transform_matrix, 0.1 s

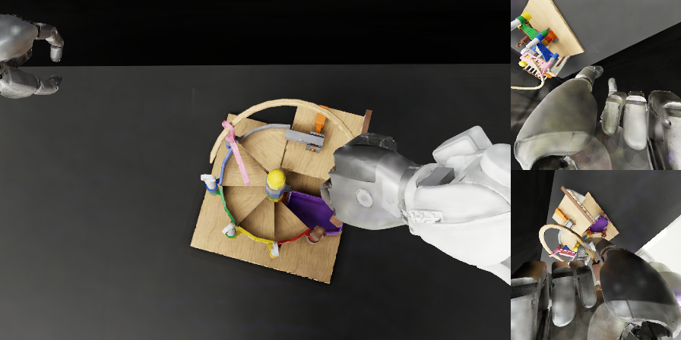R 396 -94 330, 42 -10 -90, -24 -97 -1, 5, tips -43 -87 190, -41 -99 190, -26 -77 96, -8 -80 90, 10 -86 79. L 565 331 250, 3 -26 -97, 99 12 0, 23, tips -46 79 193, -44 110 193, -25 79 99, -6 81 93, 14 87 84. Camera 260 33 1030, 20 0 -98, 2 -100 0
right matrix: 0.873 -0.243 0.422 0.396 -0.224 -0.970 -0.097 -0.094 0.433 -0.010 -0.901 0.330; gripper: 0.005; thumb: -0.043 -0.087 0.190; index: -0.041 -0.099 0.190; middle: -0.026 -0.077 0.096; ring: -0.008 -0.080 0.090; little: 0.010 -0.086 0.079
left matrix: -0.115 0.993 0.026 0.565 0.960 0.117 -0.256 0.331 -0.257 -0.005 -0.966 0.250; gripper: 0.023; thumb: -0.046 0.079 0.193; index: -0.044 0.110 0.193; middle: -0.025 0.079 0.099; ring: -0.006 0.081 0.093; little: 0.014 0.087 0.084

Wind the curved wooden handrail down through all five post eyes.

right matrix: 0.880 -0.210 0.426 0.399 -0.194 -0.978 -0.081 -0.095 0.433 -0.011 -0.901 0.329; gripper: 0.000; index: -0.041 -0.098 0.190
left matrix: -0.115 0.993 0.025 0.565 0.959 0.118 -0.257 0.330 -0.258 -0.006 -0.966 0.251; gripper: 0.025; index: -0.044 0.109 0.193
